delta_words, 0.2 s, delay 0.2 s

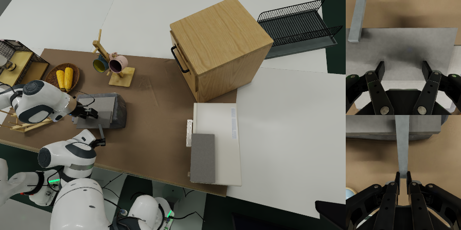R -516 824 170, 2 94 35, 100 -1 -4, 14. L -583 784 298, 1 100 0, -100 1 3, 71. Camera 921, -14 93 34, 99 15 0

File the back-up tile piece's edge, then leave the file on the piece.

R right 63 up 4 near 13 tipnear 6 ccw 1 tipleft 1 close 14 L left 1 down 3 near 1 tipaway 0 close 1
